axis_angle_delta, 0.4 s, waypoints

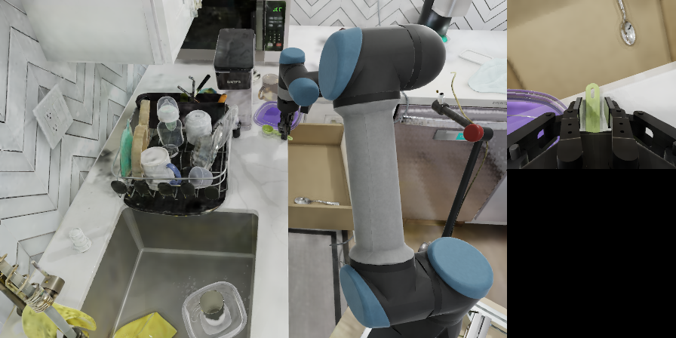R 631 -301 22, 0 0 -100, -34 94 0, 27. Camera 48 516 814, 48 -53 -70, -74 -67 0

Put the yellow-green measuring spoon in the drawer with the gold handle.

position: -0.1 -0.1 -0.1; rotation: -0.08 -0.08 -0.99 0.1; gripper: 0.0
